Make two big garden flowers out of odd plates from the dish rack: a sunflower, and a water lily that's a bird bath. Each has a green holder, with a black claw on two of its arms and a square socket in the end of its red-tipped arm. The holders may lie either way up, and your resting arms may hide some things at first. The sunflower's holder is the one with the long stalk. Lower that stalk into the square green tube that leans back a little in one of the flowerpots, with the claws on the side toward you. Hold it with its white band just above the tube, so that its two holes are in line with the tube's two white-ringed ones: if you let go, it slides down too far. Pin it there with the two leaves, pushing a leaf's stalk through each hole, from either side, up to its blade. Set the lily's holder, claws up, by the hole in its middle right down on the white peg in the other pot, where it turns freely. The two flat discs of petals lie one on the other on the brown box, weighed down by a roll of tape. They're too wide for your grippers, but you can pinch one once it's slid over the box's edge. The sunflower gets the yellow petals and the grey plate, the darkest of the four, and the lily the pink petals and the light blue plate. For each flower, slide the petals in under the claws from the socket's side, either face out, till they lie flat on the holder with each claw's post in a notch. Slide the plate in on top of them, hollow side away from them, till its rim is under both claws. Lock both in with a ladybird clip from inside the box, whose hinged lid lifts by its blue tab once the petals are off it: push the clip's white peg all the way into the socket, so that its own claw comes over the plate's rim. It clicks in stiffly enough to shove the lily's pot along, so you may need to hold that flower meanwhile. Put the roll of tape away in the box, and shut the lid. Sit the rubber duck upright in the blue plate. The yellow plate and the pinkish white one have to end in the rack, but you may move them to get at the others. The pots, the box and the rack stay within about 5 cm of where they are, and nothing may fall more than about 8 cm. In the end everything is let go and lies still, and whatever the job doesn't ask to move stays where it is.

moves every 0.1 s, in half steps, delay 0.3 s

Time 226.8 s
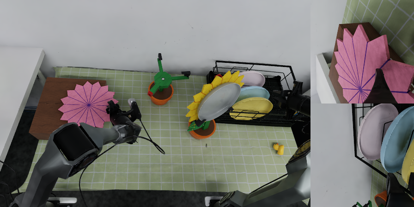C561 R631661354481566573499574433018 L467701348455563563533578446040

L506500508
L506500508
L505500505
L503500505
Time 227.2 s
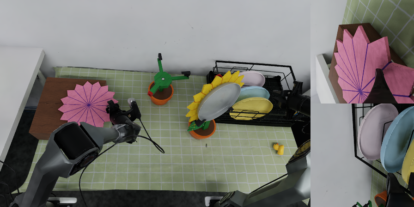C561 R631661354481566573499574433018 L467702349456563563534577446040

hold
hold
hold
hold
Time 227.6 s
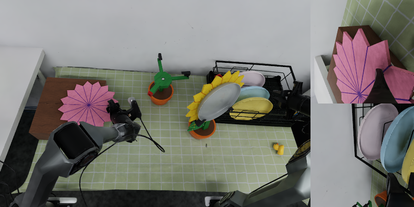C561 R631661354481566573499574433018 L468702349457564564535577446040

L500500500500500500488
L500498500500500500488
L500498500500500500484
L500498500500500500489
L499476502499500502489
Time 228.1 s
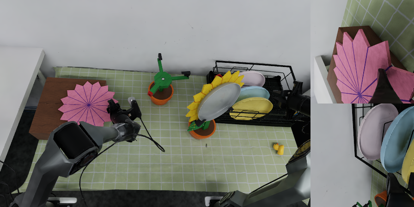C561 R631661354481566573499574433018 L468702350457564564535577446029

L497454503500500500489
L495436505498500499486
L491434504496498499488
L486438505496496499489
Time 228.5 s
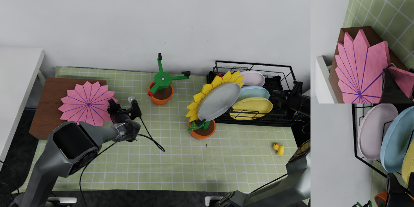C561 R631661354481566573499574433018 L468698351457563565533578447020

L482444505494494498491
L479446507495494497486
L477446508495494497488
L474450512495494497489
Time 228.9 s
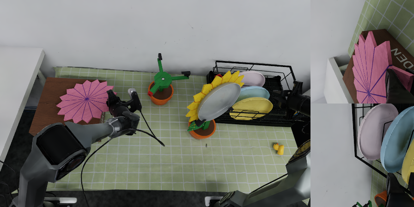C561 R631661354481566573499574433018 L467685354458562566532579447013

L473452516495494497491
L476446512494494498492
L477440508496494499493
L484452500496494499494
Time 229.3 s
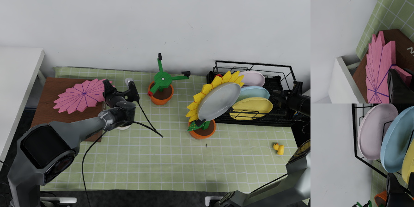C561 R631661354481566573499574433018 L465675358458562566533578447007

L488466497496496499494
L490476497
L493486496
L493490494
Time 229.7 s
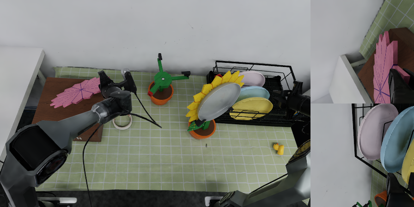C561 R631661354481566573499574433018 L463668360458564564535577446006

L495490495
L495490495
L495490495
L497492497
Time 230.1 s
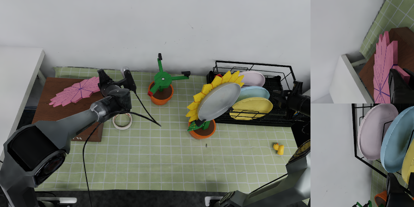C561 R631661354481566573499574433018 L462667360458565564536576446006

L499494498
hold
hold
hold
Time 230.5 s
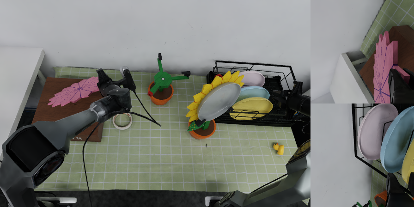C561 R631661354481566573499574433018 L462666359457565563535576446006

hold
L529474493503516490494
L559446487503530480494
L582424481505542474494
L596420474507550473494
L596418468512554472494
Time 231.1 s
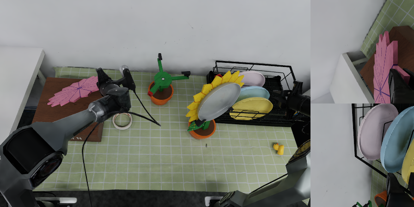C561 R631661354481566573499574433018 L463661359462565566537576446006

L592418465514554473494
L583424469516554477494
L578428473519554482494
L569442481526558488494
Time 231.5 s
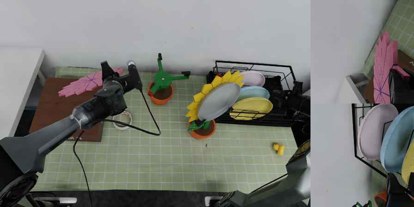C561 R631661354481566573499574433018 L477646354491564576533574441006

L565452489529562491494
L553482496531564500494
L536506504533564509494
L543534487530572510494
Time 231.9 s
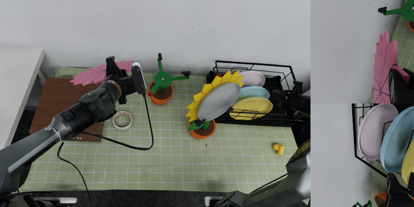C561 R631661354481566573499574433018 L488634351520554582522579442006

L556548468529580508494
L569564444522582502494
L573576429516580496494
L576584427513568489494
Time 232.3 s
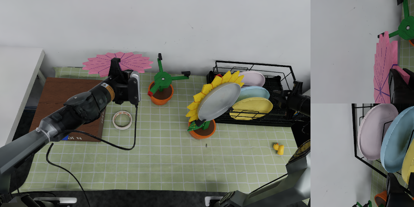C561 R631661354481566573499574433018 L492638350547542577499588453006

L576584427512556485494
L565578445520536480494
L555572463524520480494
L537568485531502484494
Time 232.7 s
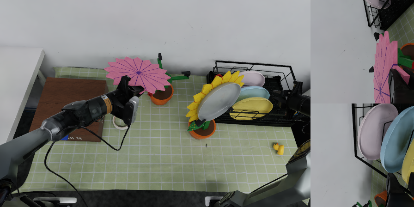C561 R631661354481566573499574433018 L503651340574535557483592465006

L518566501536490491494
L510554515529488493494
L512540524520490495494
L516528525510496494494
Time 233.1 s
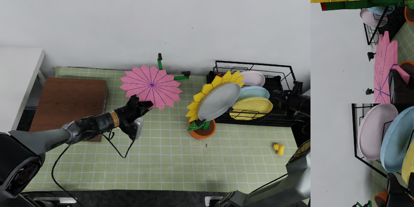C561 R631661354481566573499574433018 L510664336580523556487597479006

L522518527506498493494
L520508520505500491494
L515502512503500490494
L511496505502500492494
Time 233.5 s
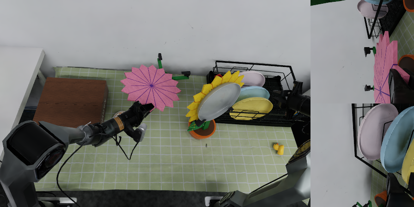C561 R631661354481566573499574433018 L511672340577520560486598485006

L508492502502500492494
L506492500502500492494
L507494498502502494494
L507494498502502494494
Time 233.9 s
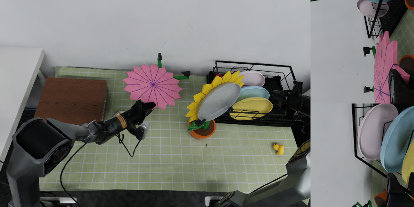C561 R631661354481566573499574433018 L513673342577519561487598486006

L505494497502500494494
L505496497502500494494
L502496499
hold
hold
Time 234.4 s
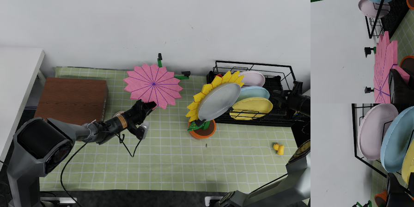C561 R631661354481566573499574433018 L513672342577518561488598487006

hold
hold
hold
L503508503501500498494
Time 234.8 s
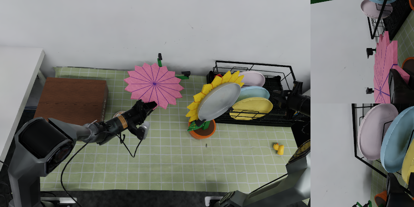C561 R631661354481566573499574433018 L514672342578516561489599487006

L509512506
L511510511
L513502514
L514498516
L514498516
L510500511
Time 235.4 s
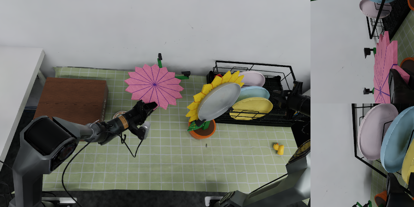C561 R631661354481566573499574433018 L515674343578516561490599487006

L505504505
L503506503
L502506501
L502504501
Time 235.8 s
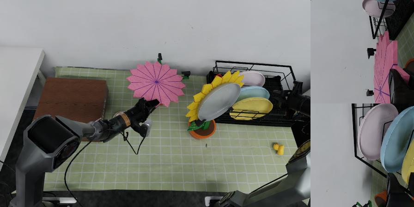C561 R631661354481566573499574433018 L516673345578514561491599488006

L502504501
hold
hold
hold
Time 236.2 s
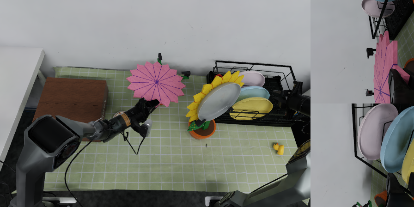C561 R631661354481566573499574433018 L516674345578515561491599488006

hold
hold
hold
L502498501
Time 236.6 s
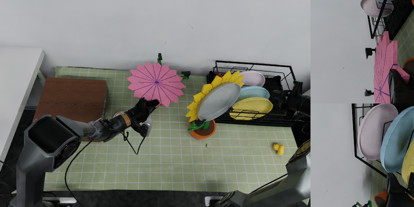C561 R631661354481566573499574433018 L516674346578516561490599487006

L503498503501502498494
L505498503
L505498503
L505500505
L504504507
L506506510
L506506508
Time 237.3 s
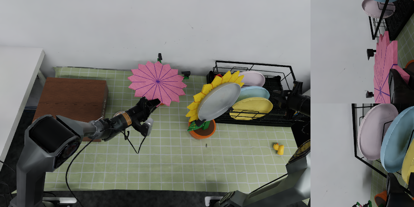C561 R631661354481566573499574433018 L517673346578514561491599488006

L506506510
L506504508
L506506508
L506504508
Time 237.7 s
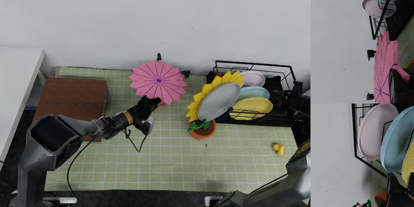C561 R631661354481566573499574433018 L518673348578514561491599487006

L506504508
L506504508
L506506508
L506506508
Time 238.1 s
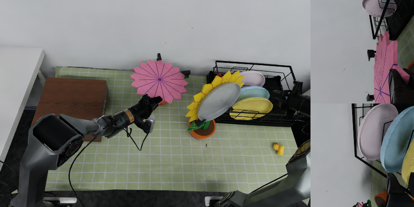C561 R631661354481566573499574433018 L519674349578515561491599487006

L509506513
L512506516
L514506518
L514506518
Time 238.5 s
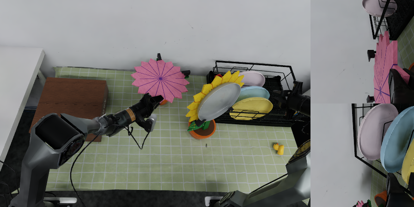C561 R631661354481566573499574433018 L521674351578515561491599487006

L514506518
L514506518
L510506511
L505504505
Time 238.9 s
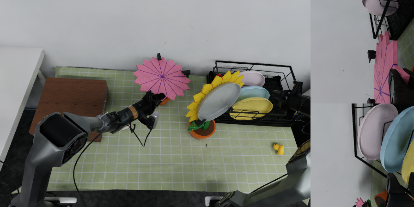C561 R631661354481566573499574433018 L523675354578515561491599487006

L502504501
hold
hold
hold
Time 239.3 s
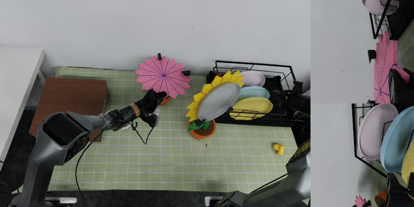C561 R631661354481566573499574433018 L524675356578515561491599487006

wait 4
R497512512 L500500500502500501514
R494522523 L500500500502500501510
R492528531 L500512500502500501510
R491526535 L500524500
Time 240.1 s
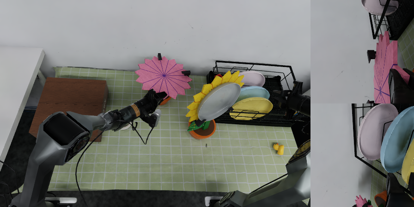C561 R631661354481566573499574433018 L524675356578515561491599487009

R494516529 L500530500502496501506
R498508522 L502530501502496499505
R502500515505502497500 L502524501503494497505
R501498511 L499520502503496497500
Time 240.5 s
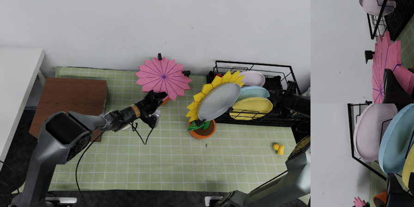C561 R629667358479567572499573432018 L524679355578516560489599487021

R500498508 L488510497
R498498506 L479502492
R498500506 L461500477
R498500506 L442502462
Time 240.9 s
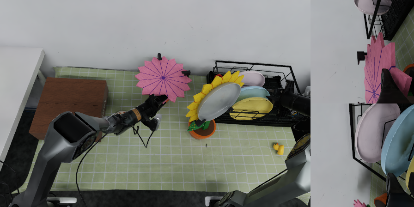C561 R629667359480566572499574433018 L525683355578515561490599488025

R499500504 L441490457488496499500
L446480461473496499500
L456468465454490500506
L457468466437486502506
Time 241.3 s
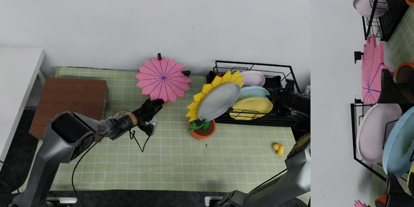C561 R629666360481565573500574433018 L519684348578517561490598486025

L445472465431478504505
L431476463430470508500
L410480463433458509500
L393480465437450510500
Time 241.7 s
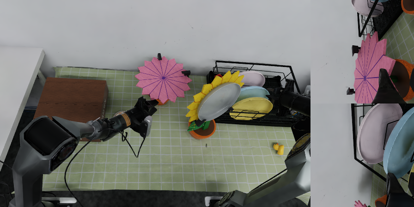C561 R629667360481565573499575433018 L514676343574533558492591459032

L384478471447442504506
L378474477455438498506
L354492481458428501505
L332510484455418505500
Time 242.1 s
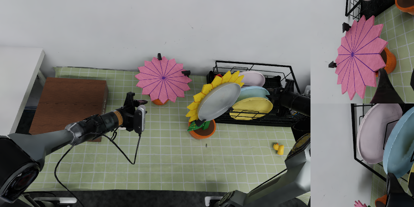C561 R629667360481565573499575433018 L500669338559555560502573431035

L327528480456416503500
L330532477461414500500
L337542473464418496505
L343550466462420494505
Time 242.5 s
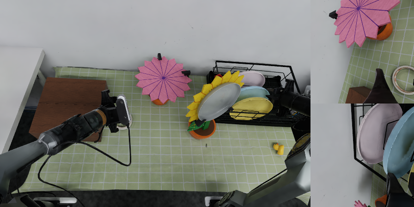C561 R629667360481565573499575433018 L477667336533569565532556424040

L356564459459424489506
L366574451459424485500
L380580445458426480500
L392586440456428478500
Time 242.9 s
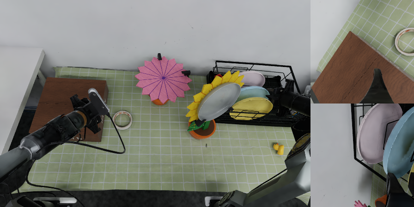C561 R629667360481565573499575433018 L452673333507580559565542436046

L405588431455430475505
L415584425455432473505
L433572424462438473505
L447564428466442474500
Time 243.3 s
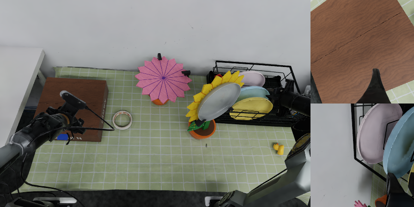C561 R629667360481565573499575433018 L434684326496591542590521463050

L466548441474458481500
L479536455479472486500
L490522466486486492500
L497516474489494495500
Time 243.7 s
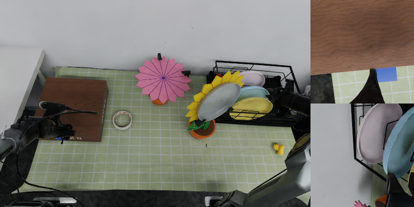C561 R629667360481565573499575433018 L423693318498597525600504493055

L500514477493496496500
L499514479492498498500
L499512479492498498500
L499512481492498498500
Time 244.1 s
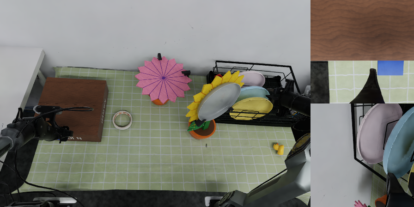C561 R629667360481565573499575433018 L422694316500597522600501498055

L500510484494498498500
L501506488
L500504494
hold
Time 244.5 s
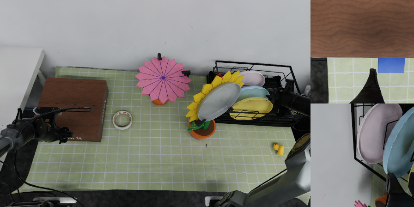C561 R629667360481565573499575433018 L422695314500598520600500498055

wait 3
R499504504
R497508510
R497510510
R499510512
R498510514
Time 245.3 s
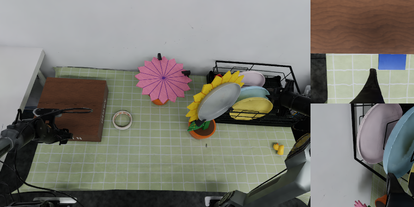C561 R629667360481565573499574433018 L422695314500598519600500499055

R501508513
R501508513
R502506515
R502504515
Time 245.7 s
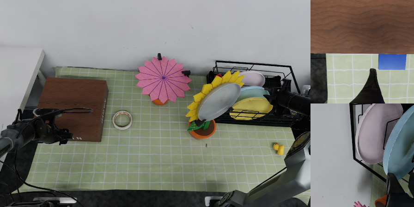C561 R628669362480566573499574433018 L422695314500598519600500499055

R502504515501500498500
R504504518
R504502516
R504504516
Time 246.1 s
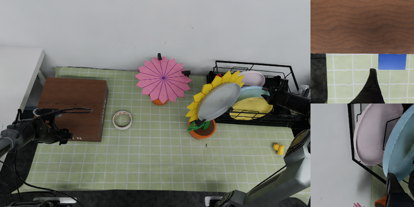C561 R627671363480566572499574432018 L422695314500598519600500499055

R502504515
R504502516
R504502518
R504502518501502498500
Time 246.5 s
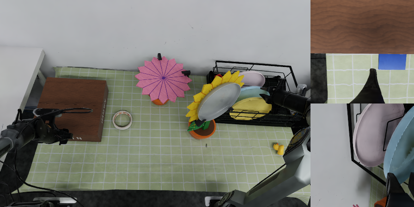C561 R627673365480566572499573432018 L422695314500598519600500499055

R504502516
R504502516
R504504516
R505502514
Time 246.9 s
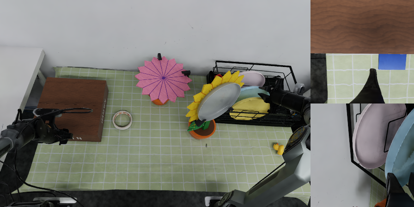C561 R626674367480567572499573432018 L422695314500598519600500499055

R502502515
R502502517
R505500514
R504502516
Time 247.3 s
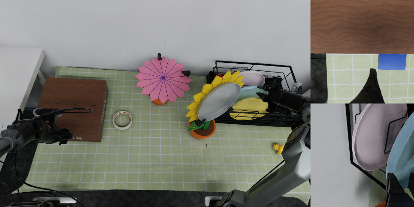C561 R626676368480567571500573432018 L422695314500598519600500499055

R504502516
R504500516
R502502515
R502502517
